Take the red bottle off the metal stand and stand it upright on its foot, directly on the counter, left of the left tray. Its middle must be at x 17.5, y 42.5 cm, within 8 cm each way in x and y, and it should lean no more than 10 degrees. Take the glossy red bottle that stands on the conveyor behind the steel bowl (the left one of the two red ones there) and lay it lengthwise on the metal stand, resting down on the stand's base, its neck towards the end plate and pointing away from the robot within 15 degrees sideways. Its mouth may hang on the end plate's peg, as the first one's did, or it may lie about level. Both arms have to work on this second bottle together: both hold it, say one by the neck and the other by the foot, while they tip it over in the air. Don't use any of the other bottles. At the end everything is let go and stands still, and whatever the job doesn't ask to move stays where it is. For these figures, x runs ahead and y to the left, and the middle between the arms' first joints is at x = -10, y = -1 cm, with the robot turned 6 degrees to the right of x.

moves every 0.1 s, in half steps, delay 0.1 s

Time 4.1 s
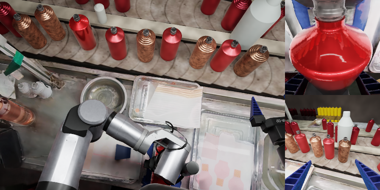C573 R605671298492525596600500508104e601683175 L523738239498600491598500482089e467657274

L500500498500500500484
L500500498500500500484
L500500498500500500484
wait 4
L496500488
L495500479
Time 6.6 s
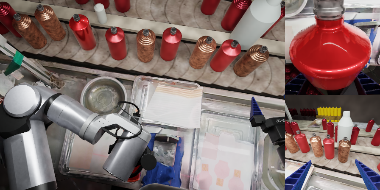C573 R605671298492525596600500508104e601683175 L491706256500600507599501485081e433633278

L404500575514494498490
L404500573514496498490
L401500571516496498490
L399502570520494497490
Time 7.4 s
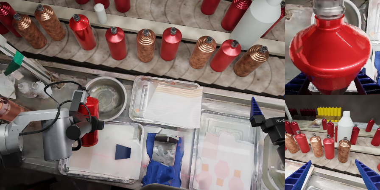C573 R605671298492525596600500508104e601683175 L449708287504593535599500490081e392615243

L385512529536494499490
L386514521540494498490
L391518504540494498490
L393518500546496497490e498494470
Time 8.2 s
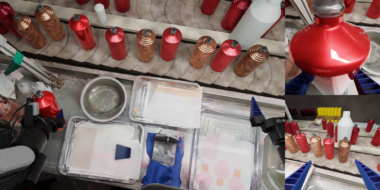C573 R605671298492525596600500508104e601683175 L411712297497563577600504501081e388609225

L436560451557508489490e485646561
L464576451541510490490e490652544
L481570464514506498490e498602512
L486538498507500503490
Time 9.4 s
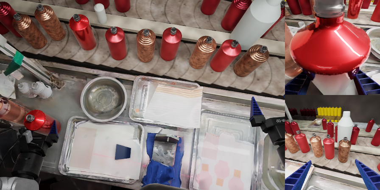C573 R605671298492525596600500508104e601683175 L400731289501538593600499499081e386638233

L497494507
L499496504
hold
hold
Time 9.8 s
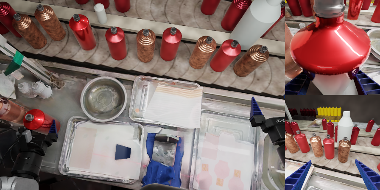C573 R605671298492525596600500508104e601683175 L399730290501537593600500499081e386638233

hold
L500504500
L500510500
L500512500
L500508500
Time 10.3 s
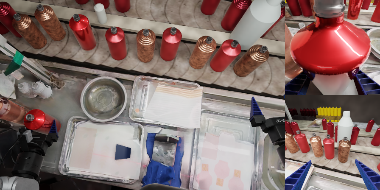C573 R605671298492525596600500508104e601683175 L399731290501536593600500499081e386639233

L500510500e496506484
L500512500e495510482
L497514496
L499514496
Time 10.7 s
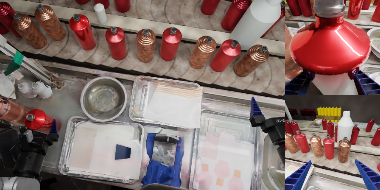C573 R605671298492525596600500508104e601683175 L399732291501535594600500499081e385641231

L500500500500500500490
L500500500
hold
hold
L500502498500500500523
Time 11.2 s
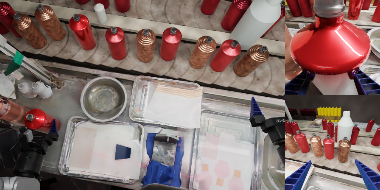C573 R605671298492525596600500508104e601683175 L399732291501534594600500499081e385641231

L500502498500500500523
L502504498498500500516
L502506498
hold
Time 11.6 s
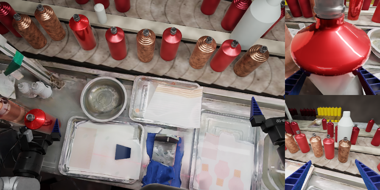C573 R605671298492525596600500508104e601683175 L399732291501534594600501499102e385641231

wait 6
L500482498502500500500
L500462498504500499500
L497428496508500499500
L499406494512502498500
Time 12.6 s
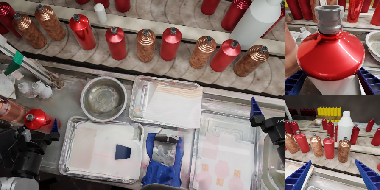C573 R605671298492525596600500508104e601683175 L399726291501532595600501499102e385637231

L499392492512502498500
L501388492512500498500
L510390501512498498500
L520398509512498498500
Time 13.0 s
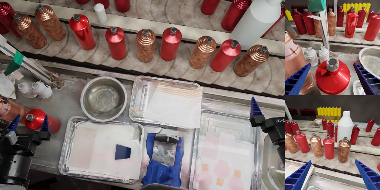C573 R605671298492525596600500508104e601683175 L399703291502523597600500498102e385621229

L539420529510498499490
L555440544506496499490
L574464562504494497485
L586478576504492497489
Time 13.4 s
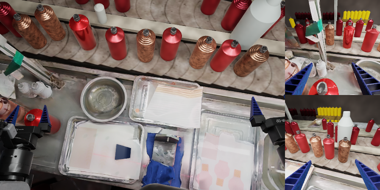C573 R605671298492525596600500508104e601683175 L407689297498519598600501502091e387612229

L588486588503494495486
L583486595503496495491
L572486601504496497490
L562486606504496497493
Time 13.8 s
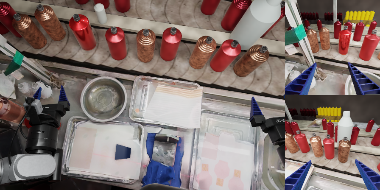C573 R605671298492525596600500508104e601683175 L423688315492519598600501508074e387623236

L547488614504496497493
L540486617e520560539
L528488619e521558535
L513494617
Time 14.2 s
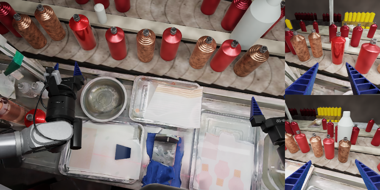C573 R605671298492525596600500508104e601683175 L433687336492519598600500508066e390634245

L509492614
L508490610
L504494580
L500494555
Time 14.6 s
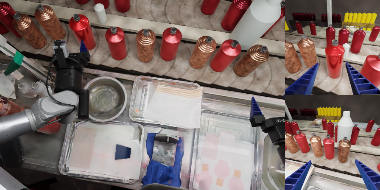C573 R605671298492525596600500508104e601683175 L437687360491518598600499509065e397642254

L496496527
L497494509
L496496503
L496496503
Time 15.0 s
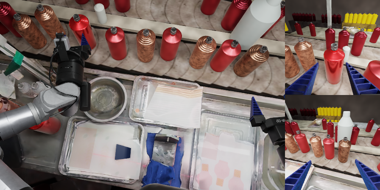C573 R605671298492525596600500508104e601683175 L437687365491518598600499509065e400644256

L496496503
L496496503
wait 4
L500504516
L501506532
L501510559500504500493
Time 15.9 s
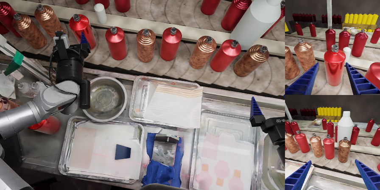C573 R605671298492525596600500508104e601683175 L437687368491518598600499509065e401645258

L499514577500506500493
L493512572500502502490
L493510560500500502493
L495508545502500502492
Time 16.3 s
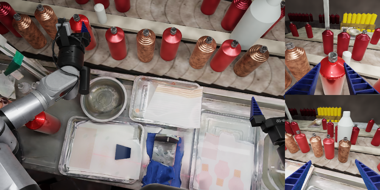C573 R605671298492525596600500508104e601683175 L437689382494518598600499506054e407648263

L495508535500500502495
L496508527500498500495
L497502523e517516508
L501504510
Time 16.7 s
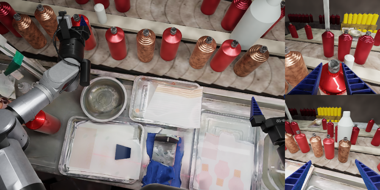C573 R605671298492525596600500508104e601683175 L436690389494517598600500506047e412651266

L498504500
L498506498
L498504498
L500504498
L500504498
L500504498
hold
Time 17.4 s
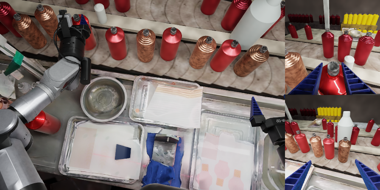C573 R605671298492525596600500508104e601683175 L436690390493517598600499507046e413652266

hold
hold
hold
L502500500500502500464
L500500500500502500464
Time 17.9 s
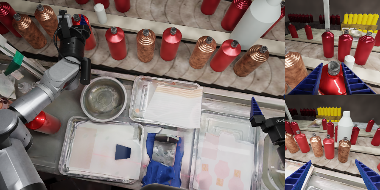C573 R605671298492525596600500508104e601683175 L436691390494517598600500507039e413652266

L500500500500500500478
L498500500500500500487
L498500500500500500487
L500500500500500500487
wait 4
L499480496
L499460490
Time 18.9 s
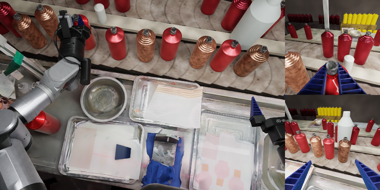C573 R605671298492525596600500508104e601683175 L436691390494517598600499506024e412651265

L502434471502504500490
L509414454502508500490
L513430425502516500490
L518450402502522500490
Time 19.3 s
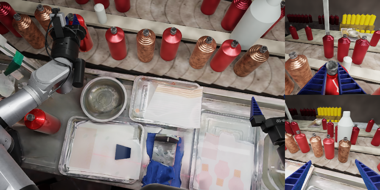C573 R605671298492525596600500508104e601683175 L436679381497518598600499503024e403642260

R492504499500498500500 L526468389500524502490
R482506499502496500500 L538468387502526500490e449444427
R464512499502492502500 L555470393502528500490e464448437
R451518499502490502500 L565474395502530500490
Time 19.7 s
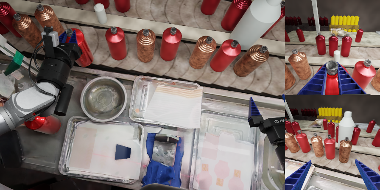C573 R602671298491525596600500510104e600684174 L441673359514518597599499486024e391629246

R439522497504488501500 L581476407502530500490
R429526496505486503500 L591480416500530502490
R422528495505484503500 L603482430502530500490
R420528496505482503500 L611484441502528500490
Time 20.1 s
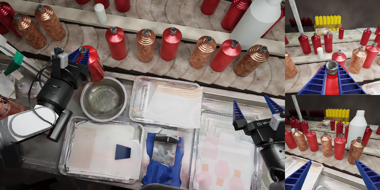C573 R589676297481521596598500519104e595686172 L457670340535518592594500465024e389621240

R420528496503484504500 L619486454502526498490
R422528495505484503500 L624484461504526497490
R420526496504484501500 L622486466504526497490
R422530495503484504500 L620486466502526498490
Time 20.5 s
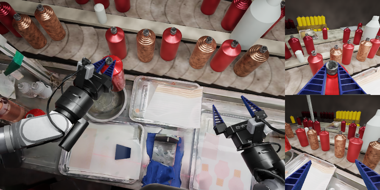C573 R573681297469518594595500531104e590689169 L481670330551518584585500448024e391629245

R420528496505484503500 L622486466502526498490e531564546
R424532495505484503500 L624486465504526497490e540566549
R425528497505484503500 L621484468504524497490
R427530497503484504500 L617486470504524499490
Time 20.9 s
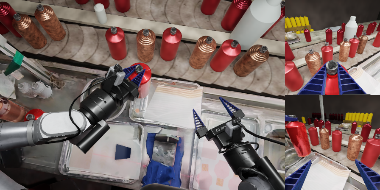C573 R557687296458514590591500542104e586690168 L507669322566518573574499433024e398641255

R435524496503486504500 L615486471504524497490
R445518498502490502500 L609488472502522498490
R460512500502492502500 L580490480502516500490
R472508500502494502500 L555488486504512499490e533520519
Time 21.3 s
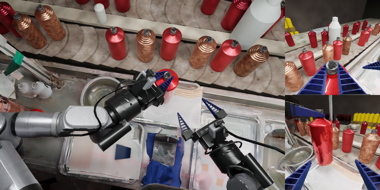C573 R544691295450511586586500550104e584691169 L529669316577518561562498422024e409647265

R488504500 L526490496504506499490e515516506
R496500501 L508488501
L501492504
L502492502
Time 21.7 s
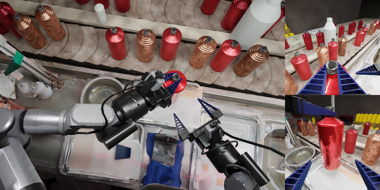C573 R542692295448511585585500552104e584691169 L534669314579518558559499419024e413649267

L502490502
L502490502
L502492502
L502494500
L502496500
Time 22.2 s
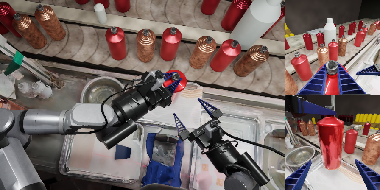C573 R542692295448510585585500552104e584691169 L534668315579517558559499419024e413649267

hold
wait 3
R490502514
R480502527
R463504548
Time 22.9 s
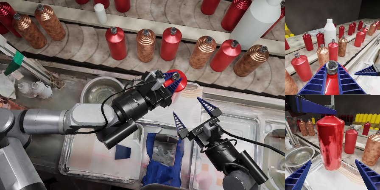C573 R541692297449510585586500552104e582693172 L534668315580517558559500419024e413649267

R455506565
R457504561
R463504552e495508559
R474506540e509502545
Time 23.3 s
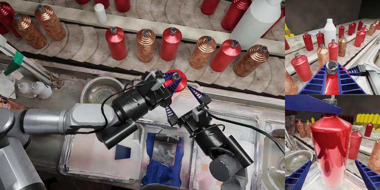C573 R533693309449510585586501552104e576697184 L534668315580517558559500419024e413649267

R478506532
R485506524
R487502518
R495500509500500500462e514496512
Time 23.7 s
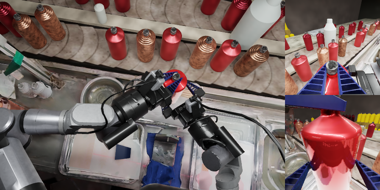C573 R529694316448510585585500552104e577698191 L534668315580517558559500419024e413649267

R498500502500500500462e517496506
R500502500500500498476
R500500500500500498485
R500500500500500498485
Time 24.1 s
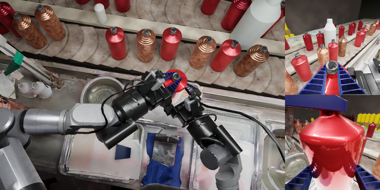C573 R528694316448510585585501552081e578697192 L534668315579517558559500419024e413649267

R500502500500500500485
hold
hold
hold
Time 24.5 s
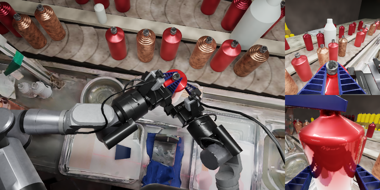C573 R528694317448510585585500552081e578697193 L534668315579517558559500419023e413649267

hold
R501502494493500497490 L496500501493500497490
R502504490489500492490 L494502501487500492490
R504504483480500487490 L490502501480500487490
R503506477471500482490e519492534 L486506504473500482490
R504504475469500480490e533486548 L486504504471500480490
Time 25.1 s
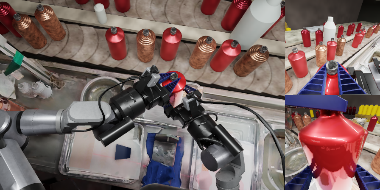C573 R528696313450525583586501552081e577697195 L532669315581518556559485421024e411649265

R506506473470498478490 L484510502467500481490
R504506473468498478490 L486514502466500479490
R506506473468500478490 L486514502466500479490
R506504471468500478490e522466582 L486516500466500479490
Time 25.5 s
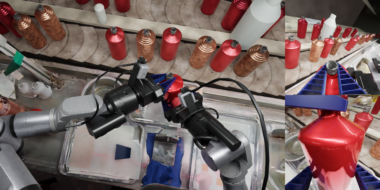C573 R529698307455551573586501552081e581694208 L530672315583519552555458428023e407650262

R506504471468498478490e527456585 L486520500468500478490
R506506473468498478490 L488524498466500479490
R506506473466500479490 L488528498467500481490
R506506471466500479490e510440579 L487530496467500481490
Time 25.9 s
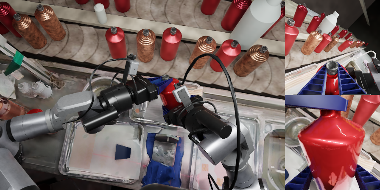C573 R530699301465574557586501552081e584685225 L527676315586518547546434441023e404653258

R506506471468500478490e532422576 L489530496466500479490
R508506473468498476490 L491534493465500479490
R508506471466498477490 L493536491465500479490
R507506469466498477490e517400560 L494536487465500479490
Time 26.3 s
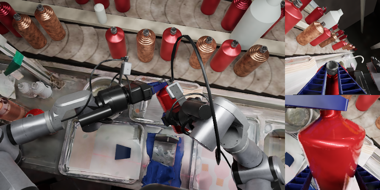C573 R531700294477590537586501551081e588670240 L525682314589516543534415459023e404656256

R507504469468498478490 L494538485465500479490
R508504471468498478490 L495538482465500479490
R507504469466498479490e480420539 L497542480465500479490
R508502471468498478490e473426534 L499540478467500481490
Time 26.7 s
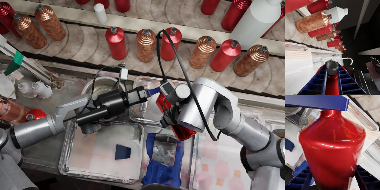C573 R533702287492599513586501551081e587653251 L524690310591512539520404482023e404660253

R506502473469500480490 L501540478467500481490
R503502479476500485490 L499532482474500486490
R502502486484500490490 L500524486480500491490
R501500494493500495490 L501512492489500494490
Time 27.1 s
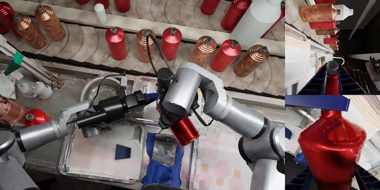C573 R534702282503600494586501552081e581642256 L524696307593509537510400500023e405664252

Re498486502 L499508494495500497490
Re500488502 L499504496
L499504496e499494504
L499502496
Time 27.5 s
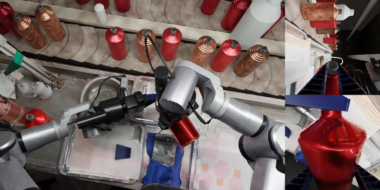C573 R534703281506599491586500552081e580640257 L524697306593508537507400503023e405665252

L499502496
hold
hold
hold
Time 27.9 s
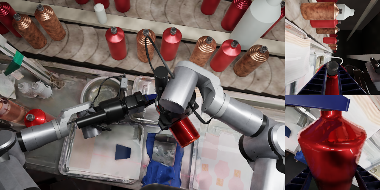C573 R534703281506599490586500552081e580640257 L524697306593508536507400504023e405664252

L500502498498500500540
L500500498498500500540
R495498481500508500490 L487496494500500502530
R490498461500516500490e520472497 L474492492500500502510
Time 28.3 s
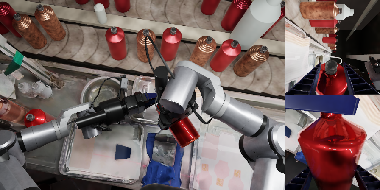C573 R534702281505599491586500552081e580640257 L524696306593507536506400505054e405664252

R483500428500526500490e527470494 L461484486
R484500409501538496490 L453478483
R474502393498538500490 L453476481
R474504391498540502490 L453478481
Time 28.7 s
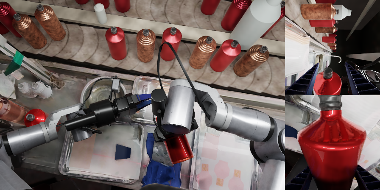C573 R530702265503599490596499527081e585636256 L516692303593508536507400504064e399657249

R474502391500540500490e516478496 L461482482
R473504389500540500490e508470499 L468486487
R482522406500534500490 L483494492
R484540418498526500490 L494502499
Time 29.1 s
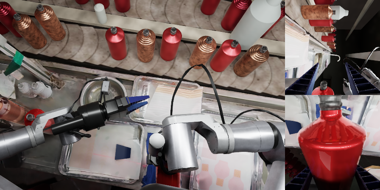C573 R524703243499599490600500494081e588635254 L509688300593508536507400504064e393651245

R489564443498518500490
R492582461498510500490
R498590476
R500590484
